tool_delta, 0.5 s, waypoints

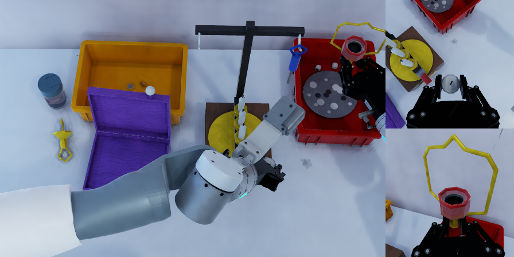R 300 844 565, -36 10 93, 93 0 36, 17. L 130 843 349, 42 79 45, 72 0 -69, 29. Camera 1056, 0 90 44, 100 0 0

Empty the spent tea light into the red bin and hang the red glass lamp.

R502527519498501500483 L500500500500500500494
